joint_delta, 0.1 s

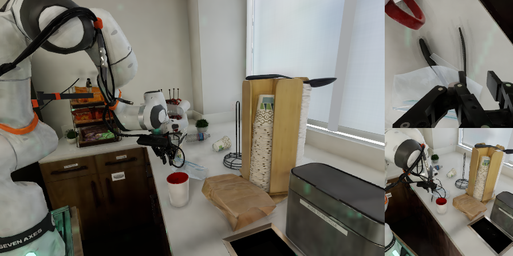R joints -51 22 63 -139 -39 154 13, 501 155 103, 14 9 -99, -50 87 1, 34. Camera 148 -605 496, 53 80 -27, 82 -57 -6

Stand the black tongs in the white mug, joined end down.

R444495539475503511421501
